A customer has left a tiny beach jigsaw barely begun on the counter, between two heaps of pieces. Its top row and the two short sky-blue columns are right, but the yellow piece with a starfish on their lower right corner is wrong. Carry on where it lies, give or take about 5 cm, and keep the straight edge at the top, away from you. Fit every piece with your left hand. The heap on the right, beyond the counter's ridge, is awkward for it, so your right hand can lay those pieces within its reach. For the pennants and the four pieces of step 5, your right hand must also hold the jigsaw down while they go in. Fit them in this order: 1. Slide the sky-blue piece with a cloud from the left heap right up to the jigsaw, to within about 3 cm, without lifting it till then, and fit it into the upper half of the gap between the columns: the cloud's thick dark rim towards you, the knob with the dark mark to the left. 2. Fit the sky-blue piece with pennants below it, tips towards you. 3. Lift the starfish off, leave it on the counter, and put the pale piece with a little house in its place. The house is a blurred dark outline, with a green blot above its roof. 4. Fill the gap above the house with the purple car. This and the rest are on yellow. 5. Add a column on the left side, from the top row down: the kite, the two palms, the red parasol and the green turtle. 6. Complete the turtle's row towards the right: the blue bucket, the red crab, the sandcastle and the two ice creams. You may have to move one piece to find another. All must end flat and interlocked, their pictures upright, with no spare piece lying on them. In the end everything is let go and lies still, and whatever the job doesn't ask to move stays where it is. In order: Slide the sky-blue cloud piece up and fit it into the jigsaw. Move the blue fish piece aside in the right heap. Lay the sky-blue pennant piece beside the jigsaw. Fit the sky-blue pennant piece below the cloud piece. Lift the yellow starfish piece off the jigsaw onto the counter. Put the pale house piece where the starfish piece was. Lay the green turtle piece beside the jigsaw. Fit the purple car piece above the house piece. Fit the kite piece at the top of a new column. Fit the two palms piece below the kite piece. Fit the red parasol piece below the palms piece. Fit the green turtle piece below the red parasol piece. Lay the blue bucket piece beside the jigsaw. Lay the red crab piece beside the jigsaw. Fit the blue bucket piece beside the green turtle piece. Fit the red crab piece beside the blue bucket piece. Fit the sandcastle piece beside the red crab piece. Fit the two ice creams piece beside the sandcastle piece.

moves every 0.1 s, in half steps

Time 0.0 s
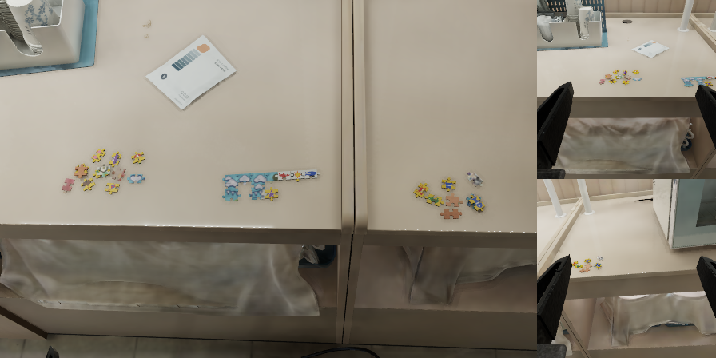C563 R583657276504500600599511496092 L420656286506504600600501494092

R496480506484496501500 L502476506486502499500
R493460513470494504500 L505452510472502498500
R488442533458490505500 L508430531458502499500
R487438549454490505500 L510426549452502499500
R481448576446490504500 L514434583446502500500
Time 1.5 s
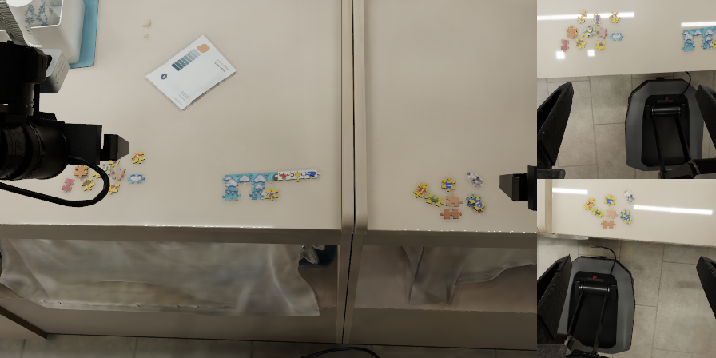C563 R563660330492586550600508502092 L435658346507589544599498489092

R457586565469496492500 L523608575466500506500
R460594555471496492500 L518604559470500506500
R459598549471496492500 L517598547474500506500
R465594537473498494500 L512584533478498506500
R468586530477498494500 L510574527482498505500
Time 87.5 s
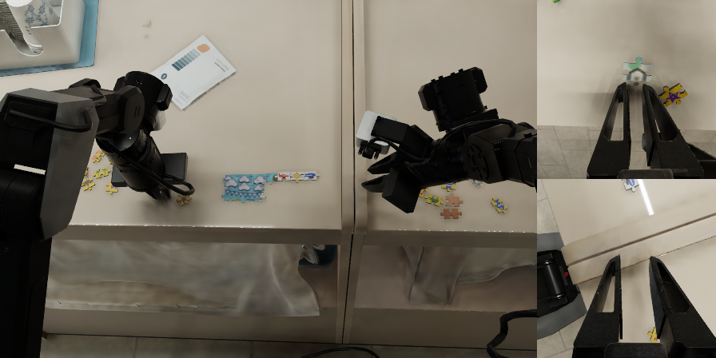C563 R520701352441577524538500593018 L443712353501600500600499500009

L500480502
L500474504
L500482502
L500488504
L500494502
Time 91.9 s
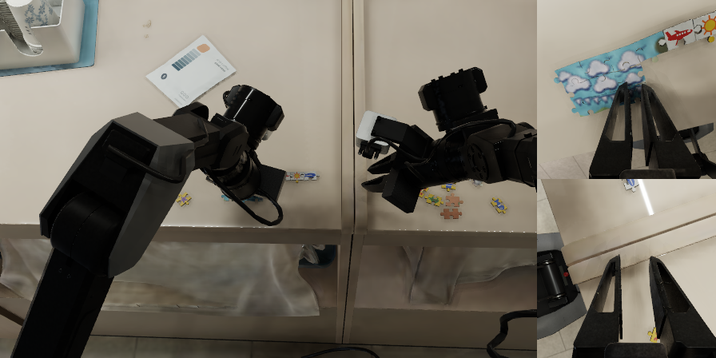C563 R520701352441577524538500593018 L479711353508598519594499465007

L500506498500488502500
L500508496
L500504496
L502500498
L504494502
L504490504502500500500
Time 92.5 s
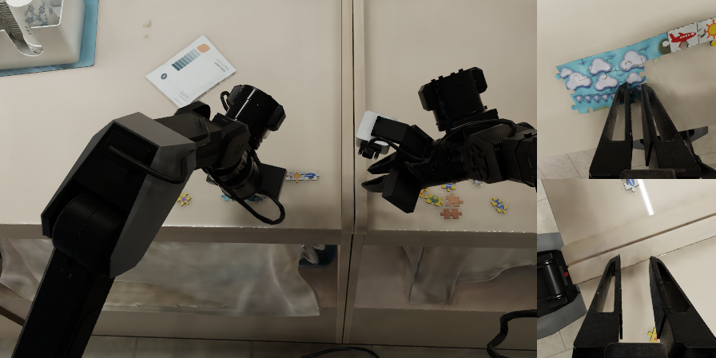C563 R520701352441577524538500593018 L479711353507598519595499470007

L499478488502500500527
L492468471498500502527
L496472478498500502514
L501484490
L502494496
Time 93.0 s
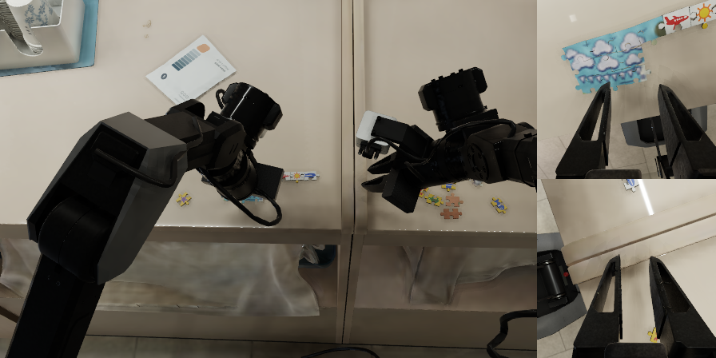C563 R520701352441577524538500593018 L478707351507598519595499469033

L502498496
L502498496
L502498496
hold
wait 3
L518496505502508500506
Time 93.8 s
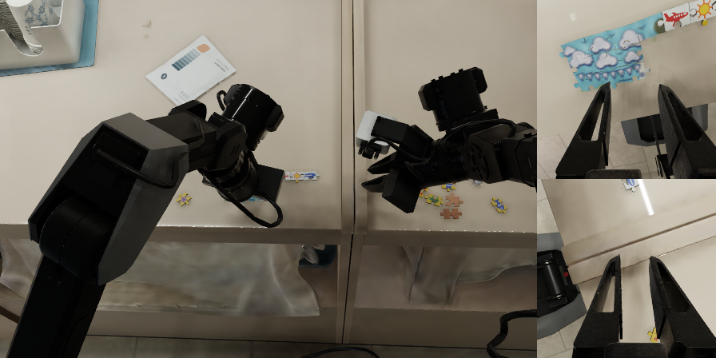C563 R520701352441577524538500593018 L479707350506598518595500469034

L537490509502516500506
L527500510502512498494
L502516506500504498492
L488522505498500500495
L486524505
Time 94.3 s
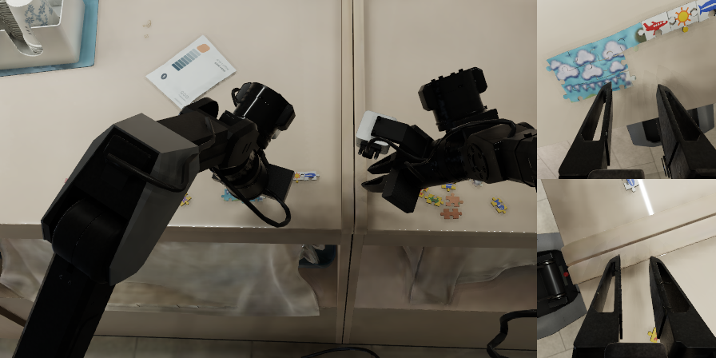C563 R520701352441577524538500593018 L482708351507598519593500464031

L490514507
L494506504
L498502504
L498502504
L498502504
hold
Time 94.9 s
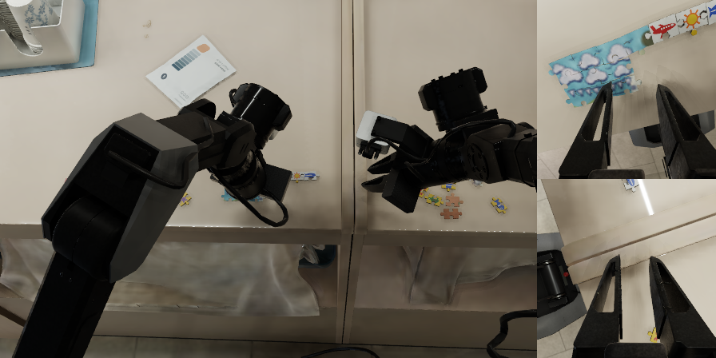C563 R520701352441577524538500593018 L481709351507598519593500464031

hold
hold
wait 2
L494504502500500500478
L488508505500500500478
L490510503500500500489
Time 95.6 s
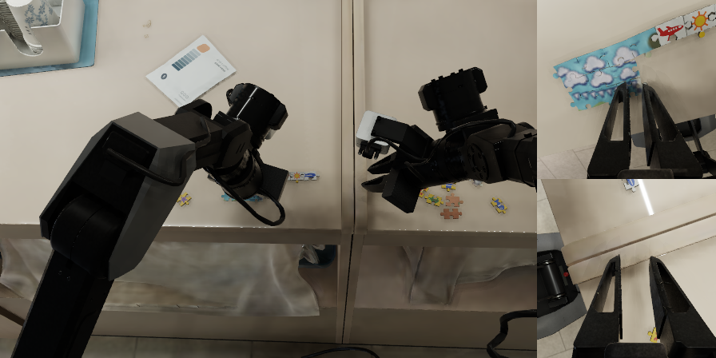C563 R520701352441577524538500593018 L480710352507598519593500464008

L494510500
L500510500
L500510500
L500508500
L500506498
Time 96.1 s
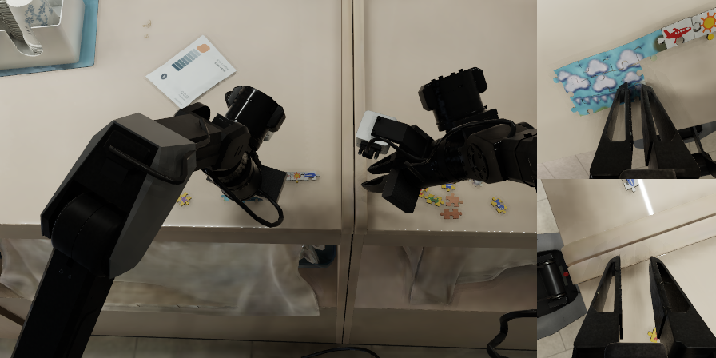C563 R520701352441577524538500593018 L479711352508598519593500463007

L500506500500492500500
L502504502500482500500
L500504502500488500500
L500506500
L500504498
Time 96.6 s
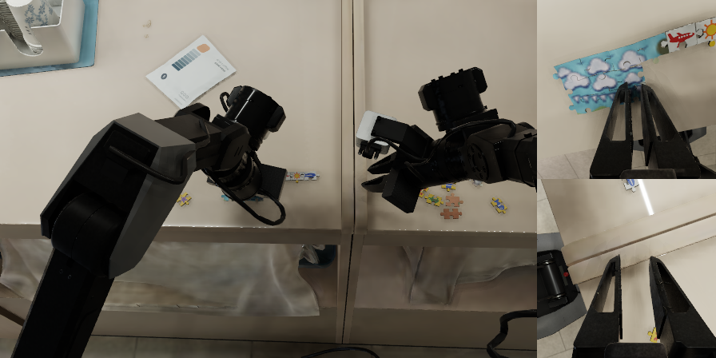C563 R520701352441577524538500593018 L479711353508598520595498470007

L500500498
L502496500
L504490504502500500500
L497478488500500502527
L492466473498500502527
L494470478500500502515
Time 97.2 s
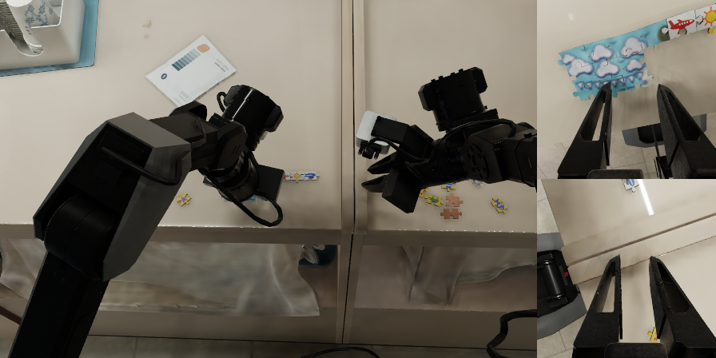C563 R520701352441577524538500593018 L478709351507598519595499470032

L501484490
L502494496
L502498498
L502498498
L504496500
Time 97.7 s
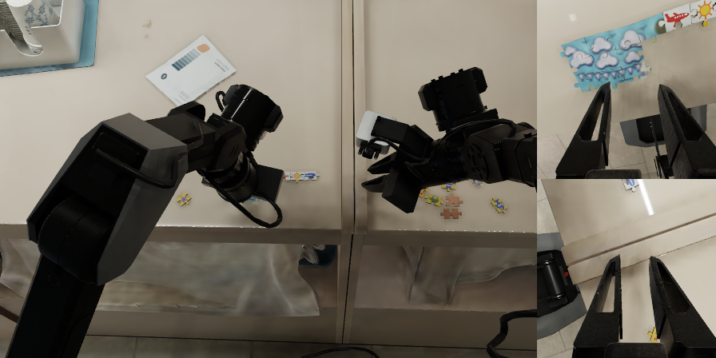C563 R520701352441577524538500593018 L478707350507598519595499470033

L502498500
hold
hold
hold
L480496507500496500490
L463494515500492500490
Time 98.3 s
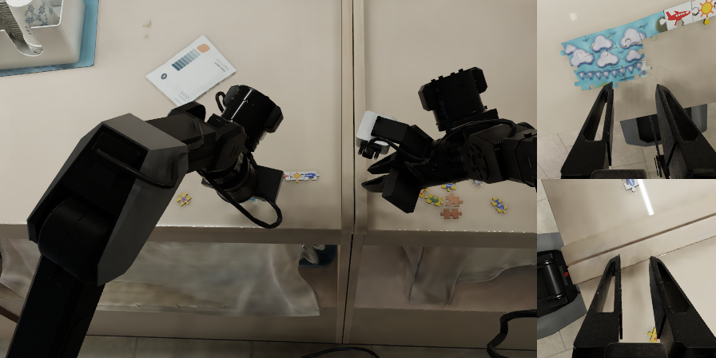C563 R520701352441577524538500593018 L477707350506598519596500471027

L428494527500484500494
L404492533500480500500
L392494532502478500500
L392494526502478500500
L411496514500482500500
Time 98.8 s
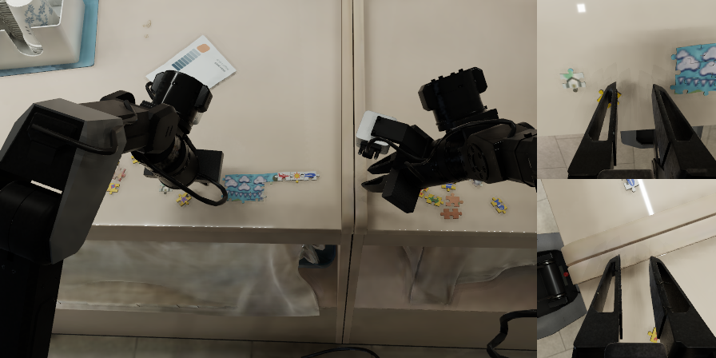C563 R520701352441577524538500593018 L457706356503598519599500486024

L429496511500484500500
L456506507502492498500
L474516504
L482518499
L486518499
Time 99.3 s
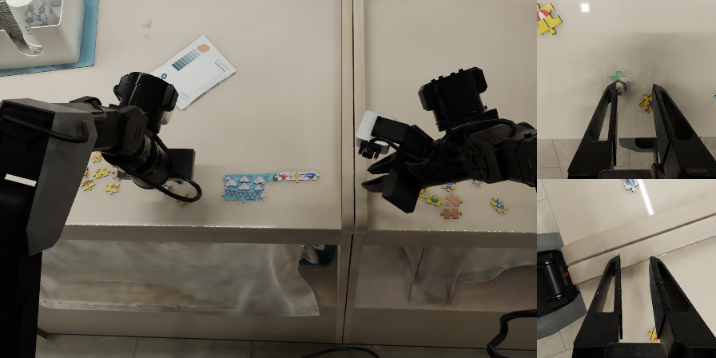C563 R520701352441577524538500593018 L447708358502598521600500492024

L490510501
L494506498
L496504500
L496504500
L496502500
L496502500
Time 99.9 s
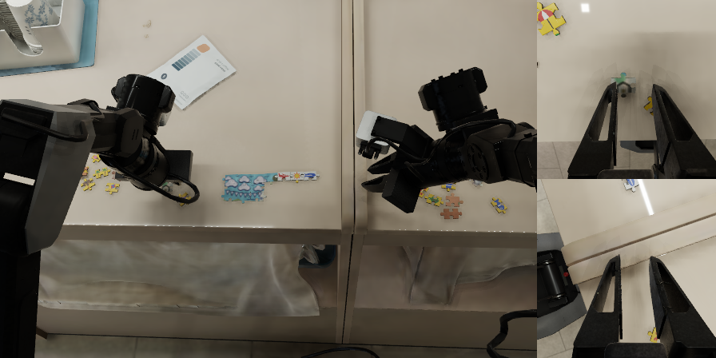C563 R520701352441577524538500593018 L446708357502598521600500492024

hold
hold
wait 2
L494506496500498500500
L485512493500494500500
L487512493
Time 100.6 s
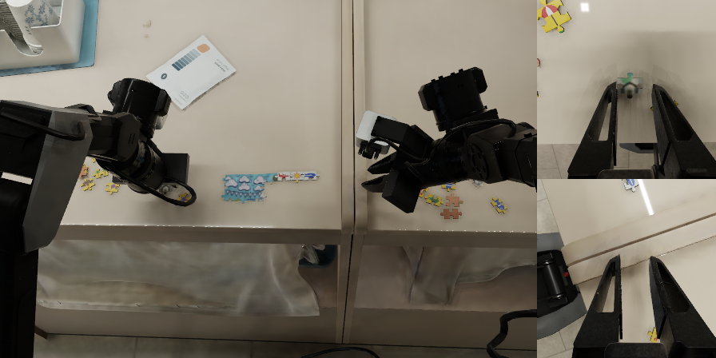C563 R520701352441577524538500593018 L444710357502598521600499494024

L492508497
L498506500
L498508500
L500508500
L500508500
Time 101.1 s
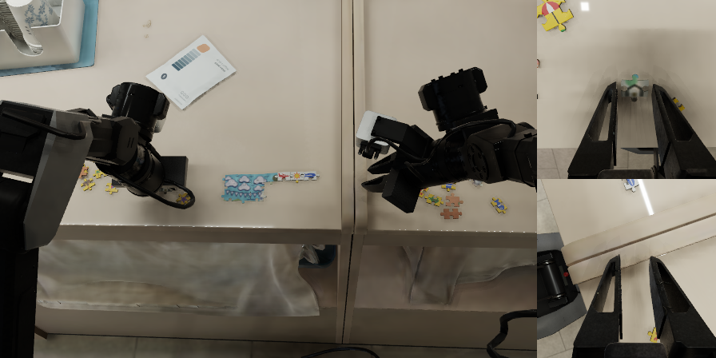C563 R520701352441577524538500593018 L444712357502598521600499494024

L500504500500500502491
L500504498498500502491
L500504498498500500495
L500504498
L500496500
L502488504498500500506
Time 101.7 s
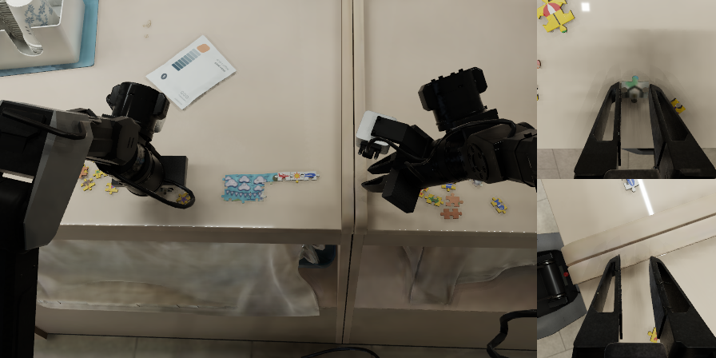C563 R520701352441577524538500593018 L444712357501598520600500494019

L502482500
L502474504
L502478504
L502484506
L502488504
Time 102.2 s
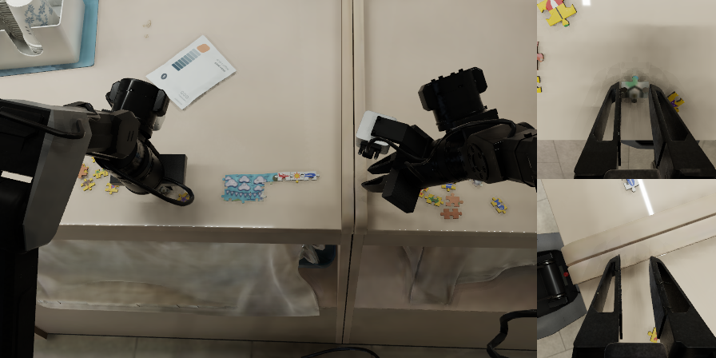C563 R520701352441577524538500593018 L444710356501598518600500494019

L500490504
L502490504
L502490504
L500490502
L500494502
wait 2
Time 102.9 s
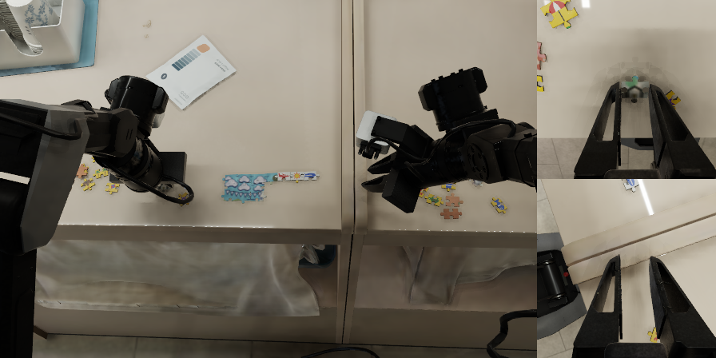C563 R520701352441577524538500593018 L444709357501598519600500494019

hold
L524492502
L548486505
L593486505502500502500
L620490501
L634500488
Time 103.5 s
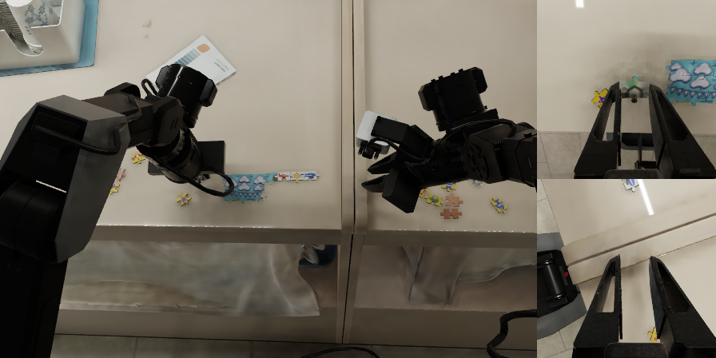C563 R520701352441577524538500593018 L461705357501598520600499497019

L631504481
L607506478
L585506482500502502500
L547514485
L523524488
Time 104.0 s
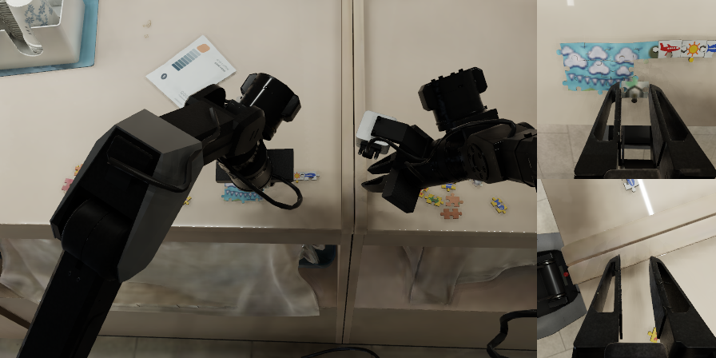C563 R520701352441577524538500593018 L482705354502598520600499497019

L509524489
L507524489
L505518492
L504512494
L502508496
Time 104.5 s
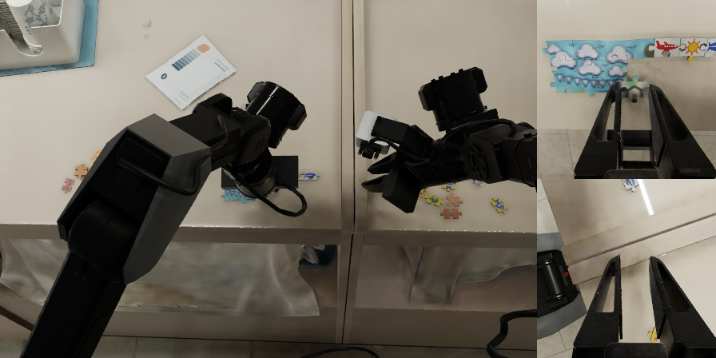C563 R520701352441577524538500593018 L483708352502598520600499497019

L502506498
L502506498
L502506498
L502504498
hold
hold
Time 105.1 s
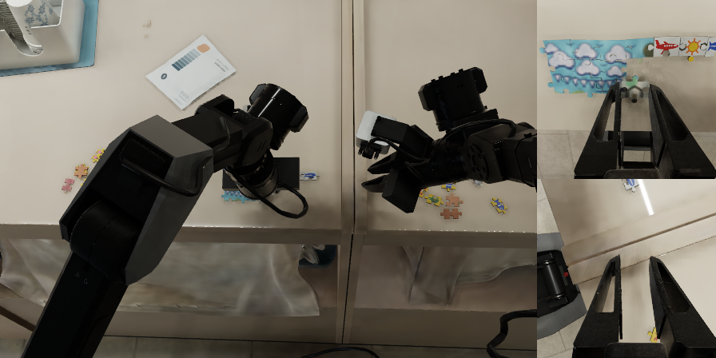C563 R520701352441577524538500593018 L483709352501598520600500496019

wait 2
L502504498
L504508496
L504512494
L504512494
L502506496
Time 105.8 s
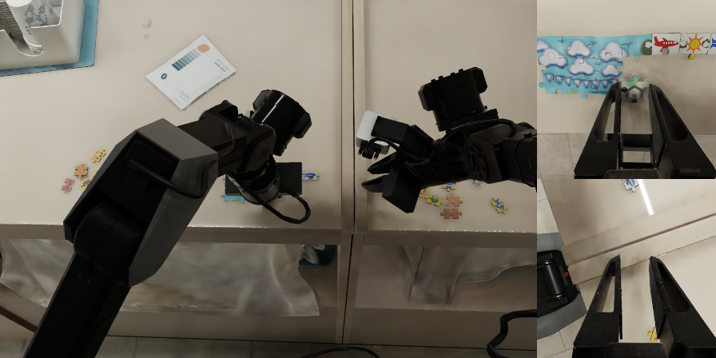C563 R520701352441577524538500593018 L484711351501598520600500496019

hold
hold
hold
L500498502500500498514
hold
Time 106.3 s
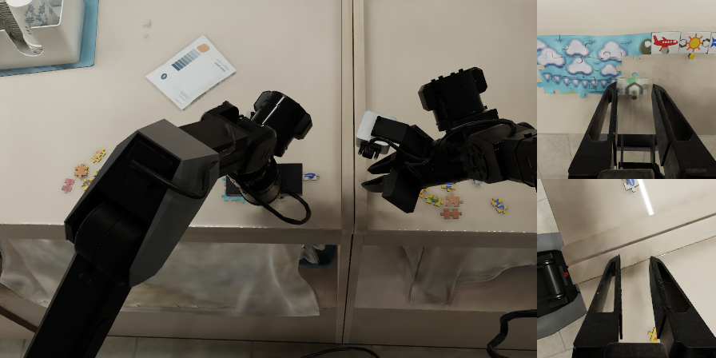C563 R520701352441577524538500593018 L484711351501598520600500496027

L500498500500500500496
L500498500500500500490
L500498500500500500495
hold
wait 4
L502492504
